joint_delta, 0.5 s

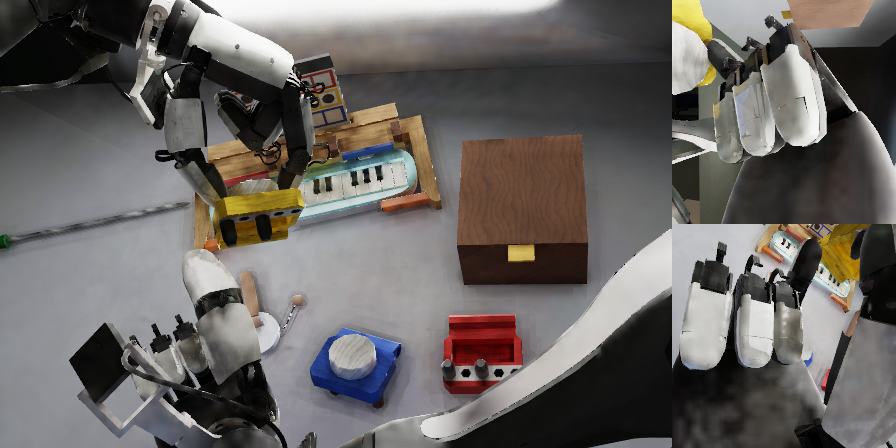R joints -36 -88 25 -93 -68 -136, 308 80 227, 98 -6 20, -21 -49 85, 34, tips 39 103 69, 42 43 76, 22 76 5, 36 77 -8, 48 76 -26. L joints 1 -82 101 126 -69 -79, 411 67 209, -86 -33 -38, 47 -81 -35, 42, tips 37 -100 66, 37 -32 69, 23 -70 6, 37 -68 -8, 51 -65 -21. Camera 6 -211 719, 56 29 -77, 20 -96 -22

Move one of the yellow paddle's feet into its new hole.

R466559457450545447497t500501500i500499500 L499443567491391502458
